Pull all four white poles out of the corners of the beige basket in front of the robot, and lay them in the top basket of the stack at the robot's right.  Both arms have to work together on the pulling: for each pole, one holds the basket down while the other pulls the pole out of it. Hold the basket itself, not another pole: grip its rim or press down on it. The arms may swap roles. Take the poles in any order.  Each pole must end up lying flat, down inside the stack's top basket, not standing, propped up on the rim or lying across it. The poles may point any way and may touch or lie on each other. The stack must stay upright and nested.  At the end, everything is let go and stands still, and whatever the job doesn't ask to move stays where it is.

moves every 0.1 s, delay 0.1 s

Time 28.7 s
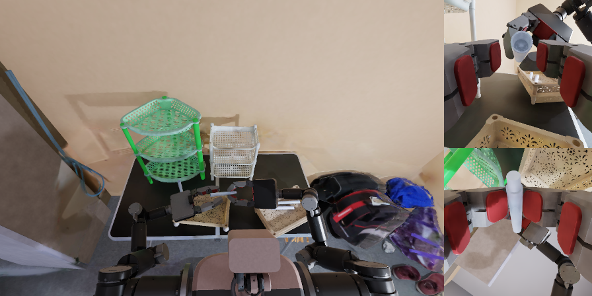C549 R512755390411540523504556417012e612745315 L500751387595486527527500404056e417748305

R516503503 L485501496500500500510
R534506504498501498500 L471502494500499501529
R550509503497502496500 L460502492499499501526
R558508497494504491500 L459496503494494508519
R534504496496503493500 L473493509492493510510
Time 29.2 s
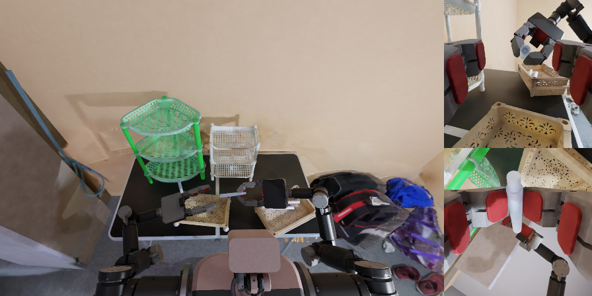C549 R529758390414546522505552415012e619744317 L486751384595490529529498404099e411748303

R534503494496503491500 L468486512491489515500
R552506487490506485500 L461485520483485522500
R534502494495504490500 L477489515491490515500
R534501495495503490500 L475484519491488517500
R552505487490505485500 L463491526480482525500
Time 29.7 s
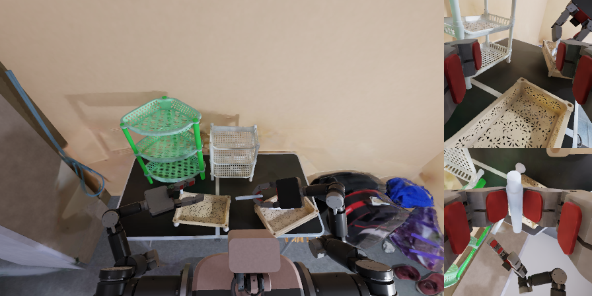C549 R550761386426564522508540409012e629738322 L470745392585525547551488415106e407747301

R559505487491506484500 L459492531480481529500
R559509488494505488500 L460506531481481529500
R558511489496503492500 L461511531482482527500
R548512492498502496500 L467513525484486523500
R539511495 L473511520487488519500
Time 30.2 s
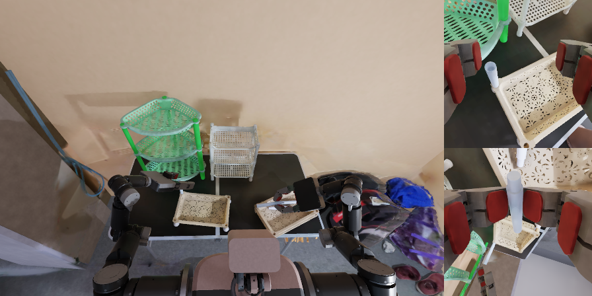C549 R580765380444581518508527404012e639730326 L448748407541577549582493444106e400721326

R526508496 L482508513491491513500
R516505497 L489505508494495508500
R508503499 L495501504497498503500
R502501500 L498501500
hold
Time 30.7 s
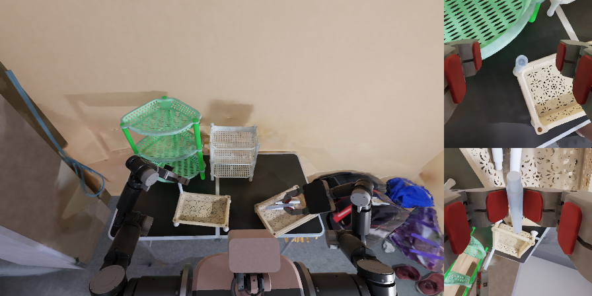C549 R590769379445581518508527404012e645731322 L440751412521589542589501454106e404706334

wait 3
R500509500
R500518500
R500529499499499500500
R500536499
R500528498
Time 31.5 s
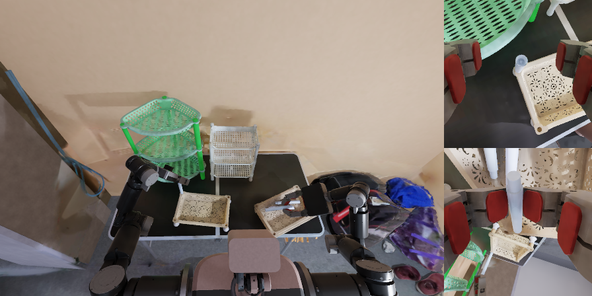C549 R591778379444581518508527404012e645735319 L440752412521589541589501454106e404706334

R500518498
R500509499500500500521
R500502499500500500521
R500498500500500500512
R500496500500500500512
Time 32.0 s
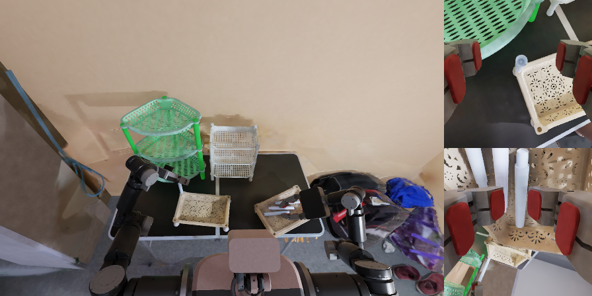C549 R591785379444581517508526404034e644738315 L440752412521589541589501454106e404706334

R502487500
R504478499500500500507
R491466500501499500507
R479457502502499501500
R458475504502497502496
